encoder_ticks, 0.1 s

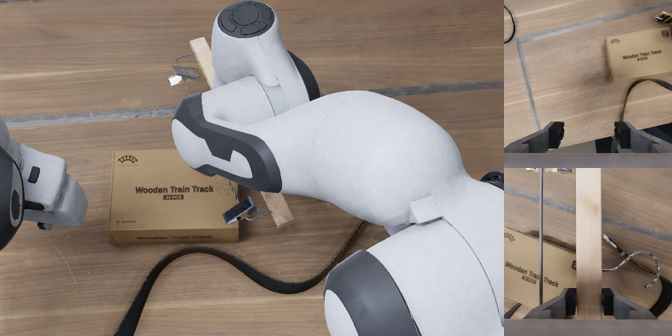R joints 16 33 3 -102 -1 135 46, 622 -39 142, -1 1 -100, 31 -95 -1, 26. L joints 11 0 -8 -139 0 139 62, 484 276 214, -1 0 -100, -23 -97 1, 58. Camera 41 2 1149, 47 -4 -88, -9 -100 0
2230,2422,2082,885,2033,3581,2575,26,2173,2053,1962,468,2048,3630,2748,58

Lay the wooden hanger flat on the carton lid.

2271,2405,2076,853,2029,3599,2653,12,2173,2053,1962,468,2048,3630,2748,60
